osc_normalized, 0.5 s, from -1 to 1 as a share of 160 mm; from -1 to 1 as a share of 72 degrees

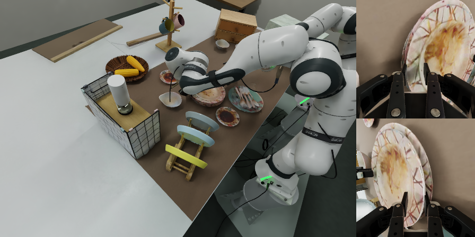R 509 177 45, 23 66 -71, -23 -67 -70, 30. L 587 367 50, -16 -48 -86, -30 -81 50, 31. Camera 263 988 723, 31 -50 -81, -74 -66 11

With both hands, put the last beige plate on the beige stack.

[-0.043, -0.136, 0.140, 0.000, 0.000, 0.002, 0.32, 0.035, 0.107, 0.129, 0.002, 0.000, -0.001, 0.31]
